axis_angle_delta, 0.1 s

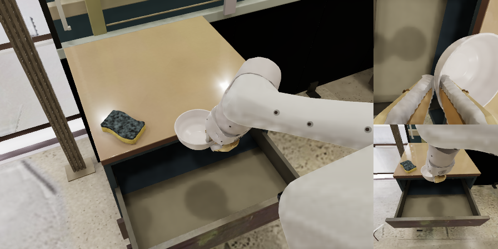R 540 -29 326, 37 9 -93, 91 19 38, 4. Camera 124 230 939, 61 -28 -74, -42 -91 0

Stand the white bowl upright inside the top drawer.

position: -2.0 -0.4 -3.1; rotation: -0.90 0.30 -0.30 0.2; gripper: 0.0
